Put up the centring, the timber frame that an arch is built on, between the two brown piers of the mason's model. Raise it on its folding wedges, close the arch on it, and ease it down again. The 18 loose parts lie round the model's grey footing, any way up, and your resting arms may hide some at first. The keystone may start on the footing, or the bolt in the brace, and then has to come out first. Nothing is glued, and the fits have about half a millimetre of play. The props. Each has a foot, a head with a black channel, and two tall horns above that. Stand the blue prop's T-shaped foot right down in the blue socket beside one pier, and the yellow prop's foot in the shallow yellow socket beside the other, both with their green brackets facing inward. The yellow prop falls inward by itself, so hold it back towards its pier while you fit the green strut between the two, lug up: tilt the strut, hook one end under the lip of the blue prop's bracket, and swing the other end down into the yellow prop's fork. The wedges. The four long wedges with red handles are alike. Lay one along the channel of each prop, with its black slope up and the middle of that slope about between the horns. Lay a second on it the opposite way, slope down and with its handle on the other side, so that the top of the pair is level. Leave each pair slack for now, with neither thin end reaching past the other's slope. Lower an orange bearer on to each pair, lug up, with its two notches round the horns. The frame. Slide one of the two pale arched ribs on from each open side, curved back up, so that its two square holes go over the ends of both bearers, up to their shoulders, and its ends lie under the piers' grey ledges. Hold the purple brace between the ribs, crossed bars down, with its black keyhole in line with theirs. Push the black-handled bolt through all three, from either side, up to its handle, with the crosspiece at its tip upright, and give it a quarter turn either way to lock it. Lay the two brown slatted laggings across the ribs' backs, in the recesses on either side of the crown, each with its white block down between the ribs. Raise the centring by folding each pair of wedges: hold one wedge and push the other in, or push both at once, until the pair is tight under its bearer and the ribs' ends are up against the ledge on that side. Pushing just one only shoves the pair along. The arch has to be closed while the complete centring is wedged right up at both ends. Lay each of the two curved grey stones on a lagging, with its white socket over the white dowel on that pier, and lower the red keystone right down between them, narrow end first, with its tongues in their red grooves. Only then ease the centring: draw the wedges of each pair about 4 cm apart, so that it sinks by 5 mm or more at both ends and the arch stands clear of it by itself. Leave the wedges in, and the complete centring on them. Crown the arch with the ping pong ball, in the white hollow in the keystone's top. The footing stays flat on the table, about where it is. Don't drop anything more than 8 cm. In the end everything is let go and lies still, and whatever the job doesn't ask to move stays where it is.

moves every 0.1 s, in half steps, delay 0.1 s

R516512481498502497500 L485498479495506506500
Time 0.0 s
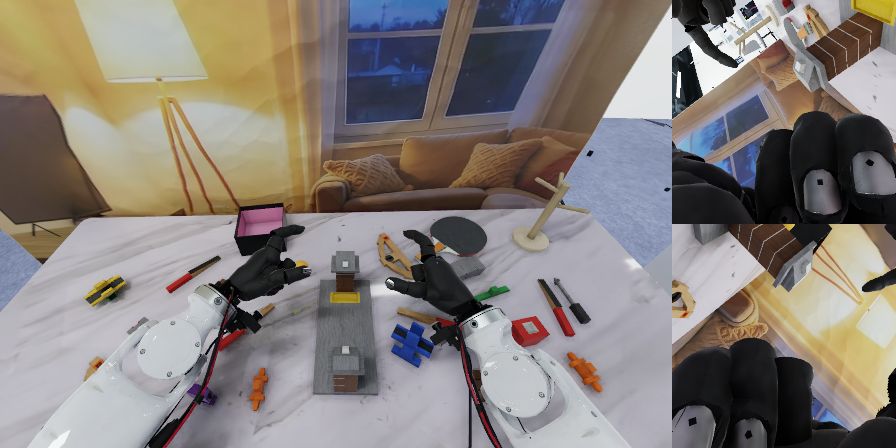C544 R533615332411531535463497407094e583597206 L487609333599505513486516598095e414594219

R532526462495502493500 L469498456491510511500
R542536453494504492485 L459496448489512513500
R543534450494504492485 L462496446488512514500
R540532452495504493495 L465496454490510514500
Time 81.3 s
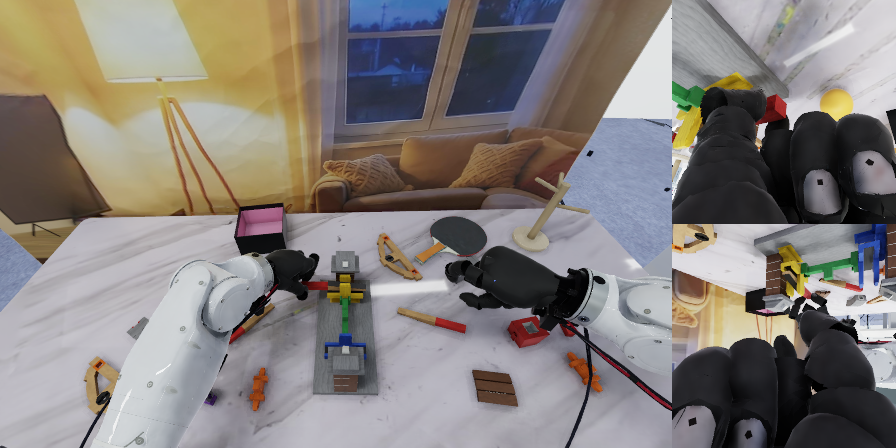C544 R554606317439578511536540416018e622542230 L486636340551586498502501600012e440599231

L496518498
L496518498
L496512498
L496506498
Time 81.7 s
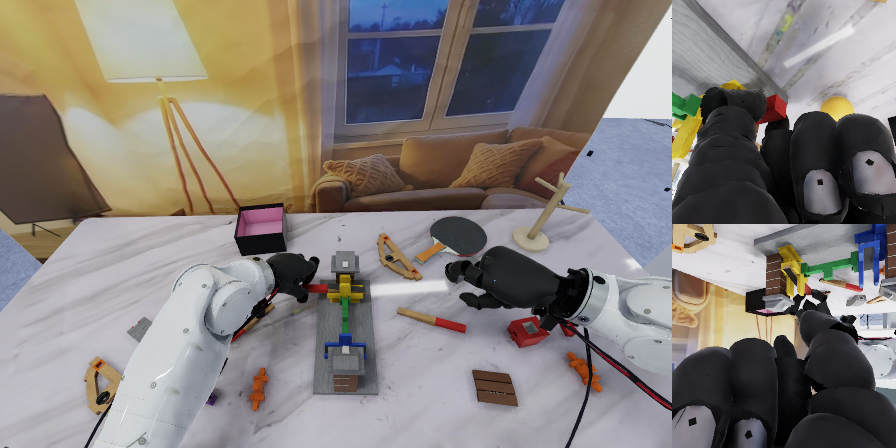C544 R554606317439578511536540416018e622542230 L486638340551586498502501600012e440599231

L496504498
L496504498
L496504498
L496504498
L496504498
L497504500
hold
hold
L499502498500498500514
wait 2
L501498502500500500492
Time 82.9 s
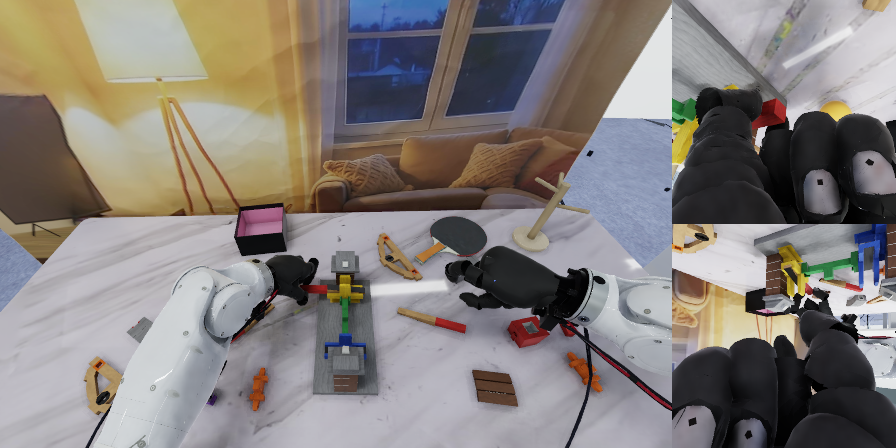C544 R554606317439578511536540416018e622542230 L485639340551586498501501600018e440599230

L501498502500500500491
hold
hold
hold
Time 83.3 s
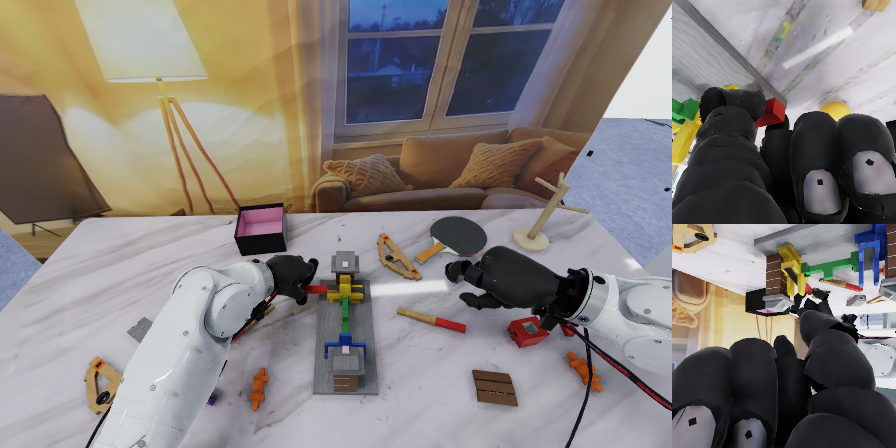C544 R554606317439578511536540416018e622542230 L485639340550586498501501600013e440599230

hold
L500498500500500500510
L500500500500500500510
L501498502500500500505
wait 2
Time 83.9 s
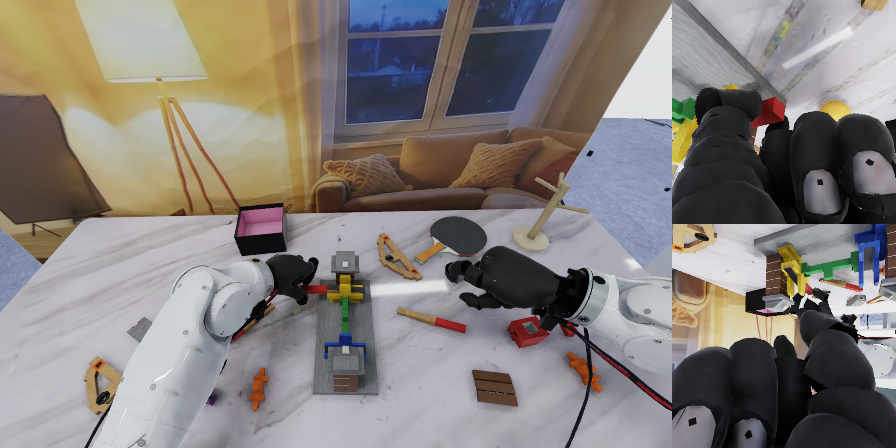C544 R554606317439578511536540416018e622542230 L485638340550586498501501600019e440599230

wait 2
L496494498
L492486499
L486478500
L480476499
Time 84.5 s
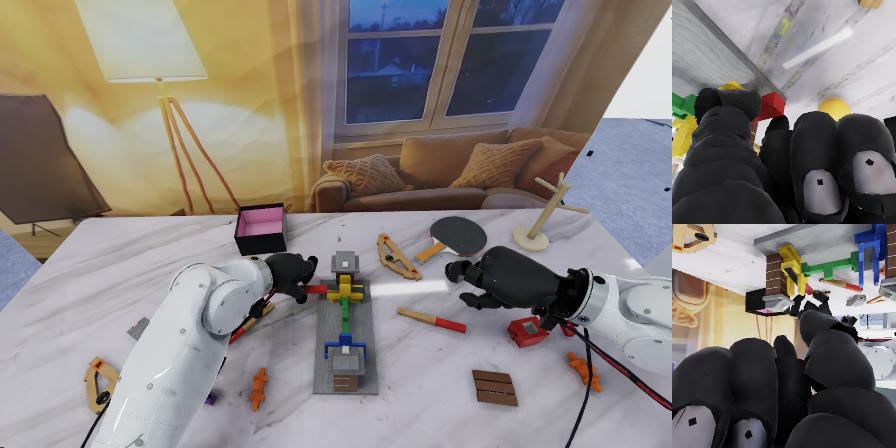C544 R554606317439578511536540416018e622542230 L484637340550586498501502600019e440599230

L474468499
L472464498
L481476501
L493492500
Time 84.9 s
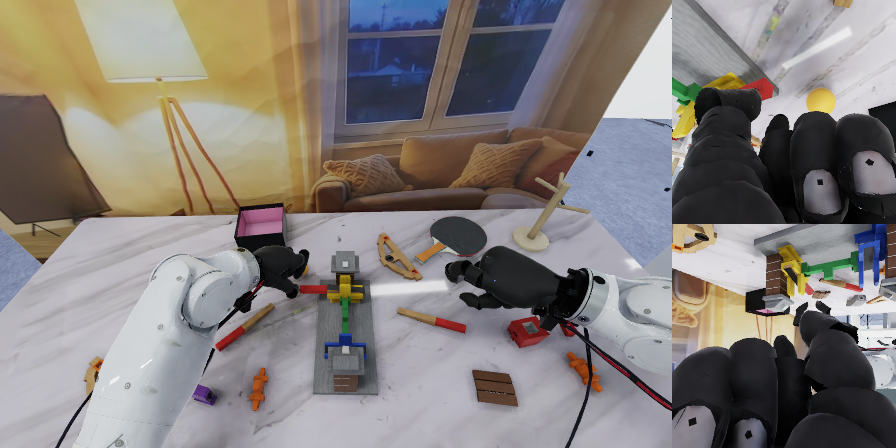C544 R554606317439578511536540416018e622542230 L480631340550586498501502600019e438599230

hold
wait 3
R514518500492514503500 L489488491510510497500
R528538502485528503500 L480476482522518497500
R534554493480532502500 L468476476525520497500
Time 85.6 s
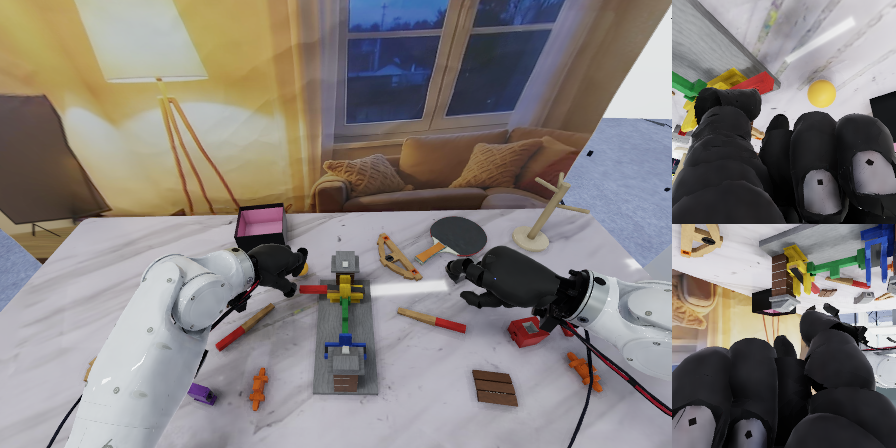C544 R556608318438578513529538412018e622542229 L479628338552586500506496600019e435599228

R531552492481532504500 L470476472522522497500
R531552492481532504500 L466472473520522493500
R533554494481532504500 L466468473519524492500
R533552494481530504506 L462468471517524490500
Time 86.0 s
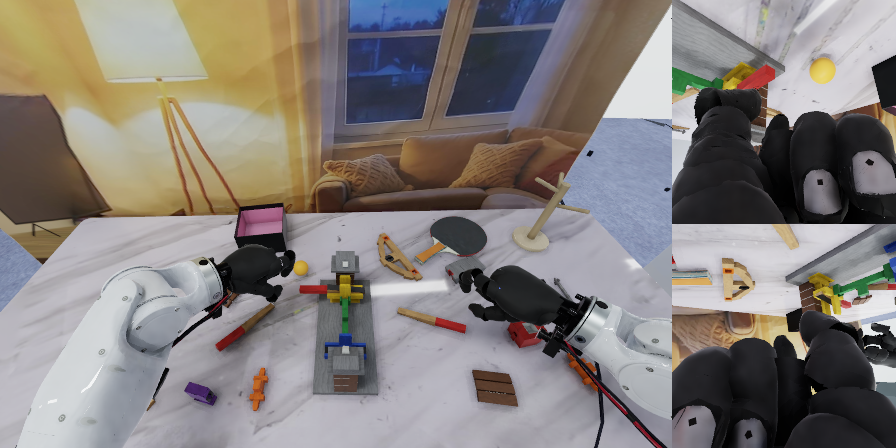C544 R563618318440578518505526404018e623543226 L474622333556582505523479595019e426598223

R531552492481530504506 L461464469515524487500
R530550494482530503506 L458464468508520484500e423470491
R525546494482526503500 L458468471504516485500e419464493
R515532494488518504500 L467484477501512494500
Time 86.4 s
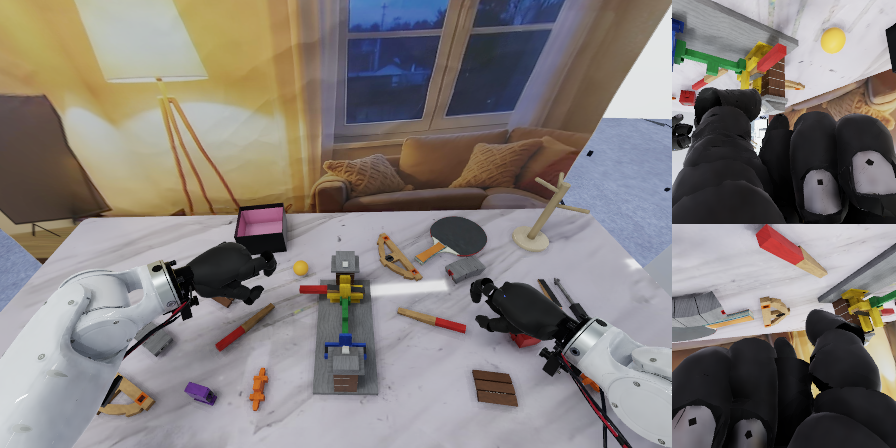C544 R570628318442579521482513402025e623544226 L467613326567574503535466587019e415595220

R512526496490516503500 L477488482500508493500
R513528498490518503500 L481484484500506490500e455474495
R512526496491514501500 L482488488499504491500e449468497
R510522497494512502500 L485496489498504497500
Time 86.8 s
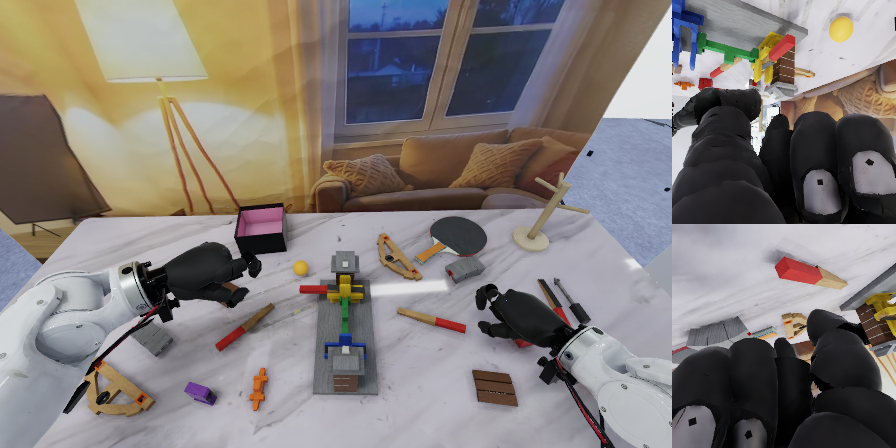C544 R573634318443579523469505405025e623546226 L463609322572569499537463585019e406590219

R507514500496508501500 L493496493
R503512500 L494494495498500497500e472478498
R501512502497504500500 L493492493498500494500e464472498
R500514503 L490496493
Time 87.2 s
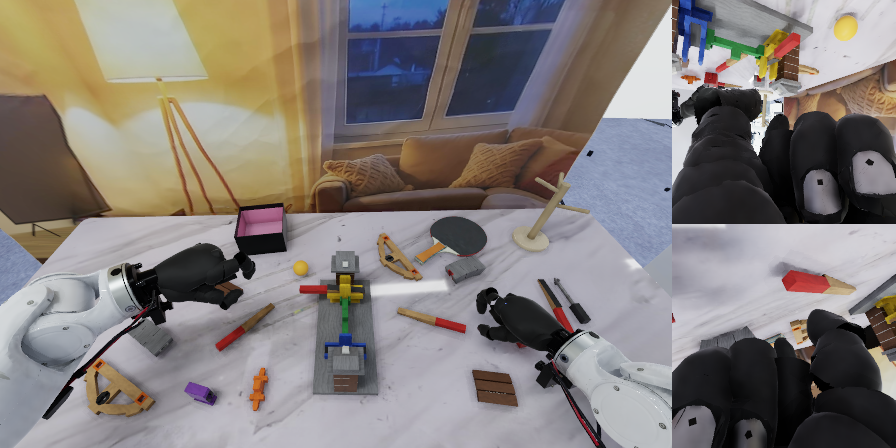C544 R574637318444580523464502407025e622547227 L461607321574567497537463585019e400586219

R498516501498504501500 L493494493499502496500
R500516503 L493492493498502494500
R501510502 L492498496e474474501
R503504500 L494502499e477476502
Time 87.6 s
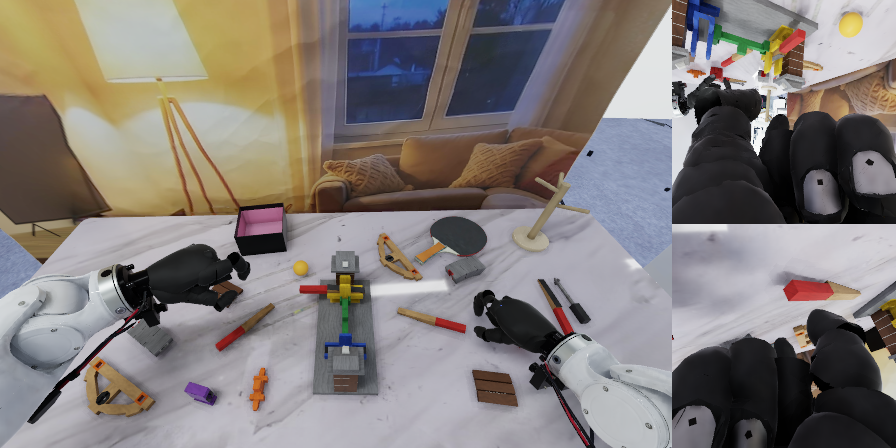C544 R573639318444579523462501407025e621548228 L459605319577564496536462585019e397583218

R504502502 L499504498
R503502500
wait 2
R492516506499502498500
R483530510
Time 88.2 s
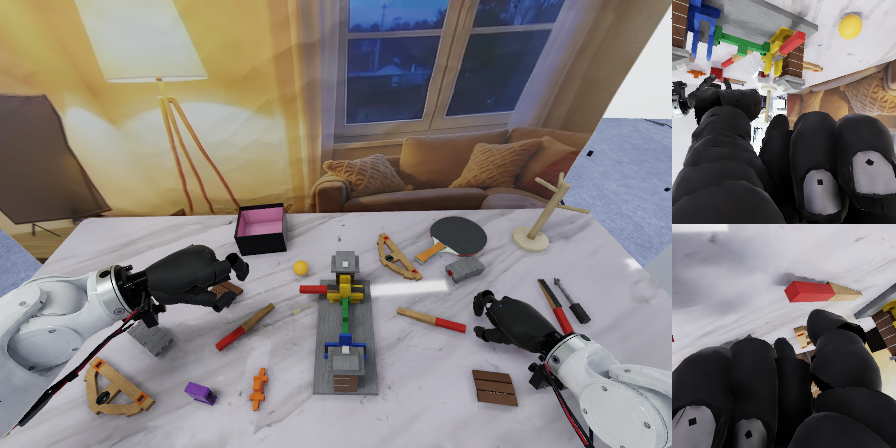C544 R573640319444580524462501408025e621549229 L459606319576565496537462585019e394581218

R483524507
R491520504
R492520506
R489520505498502501500
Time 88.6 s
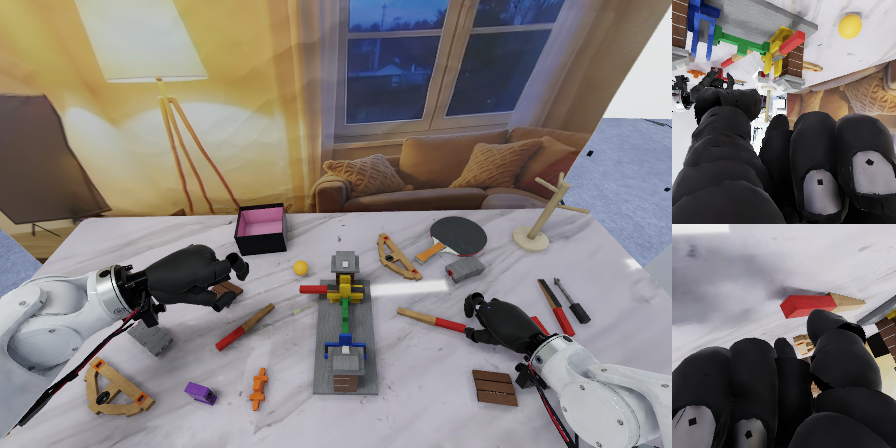C544 R570644320445580524462501408025e619552232 L459606319576565496537462585019e394581219

R492516503
R493512505
R493512505
R498508504
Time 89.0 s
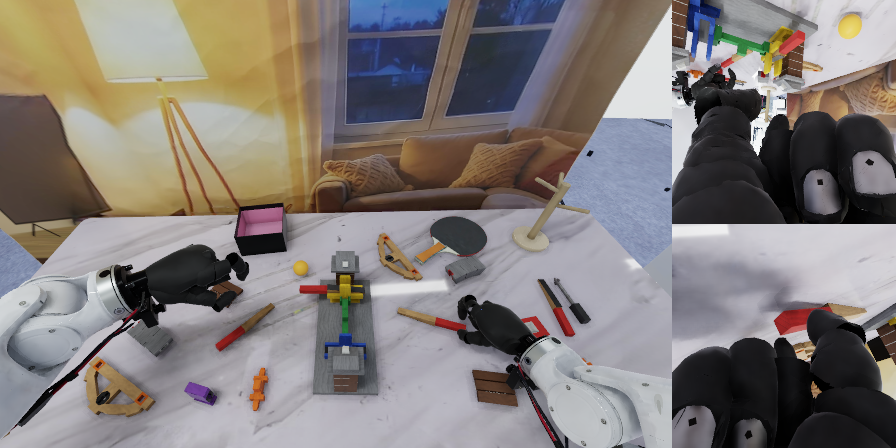C544 R568648321444580523461500408025e617555234 L459606319576565496537462585019e394581219

R498508504
R496510505
R497508502
R500504500500500500488
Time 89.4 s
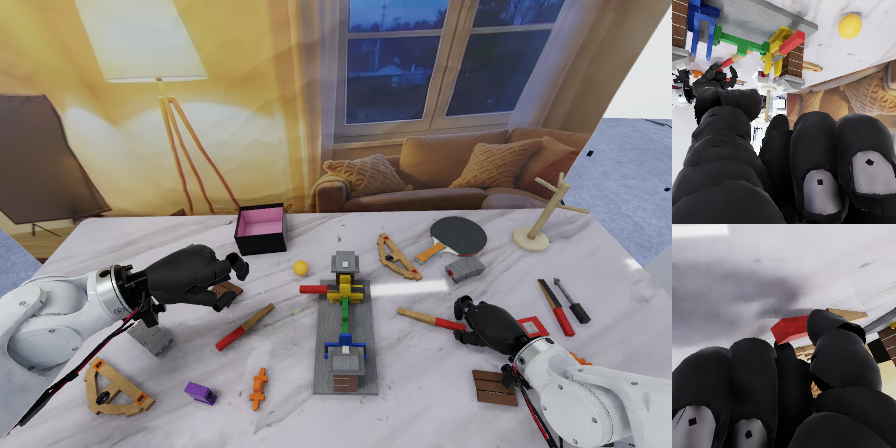C544 R567649321444580523461500408025e616556236 L459606319576565496537462585019e394581219

R503502500502500499488
hold
hold
hold
